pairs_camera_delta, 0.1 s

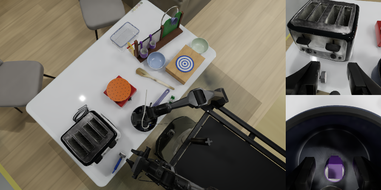R -7 157 1094, -25 27 93, -12 -96 25, 49. L -60 315 866, -77 -22 60, 47 -83 29, 36. Camera 1154, 0 -25 -97

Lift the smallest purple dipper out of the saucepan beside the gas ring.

R: position x=-1 y=-1 z=-2 rotation rx=-0.1 ry=-0.4 rz=+0.5 grip=-5 | L: position x=+0 y=+0 z=+0 rotation rx=+0.0 ry=-0.1 rz=+0.1
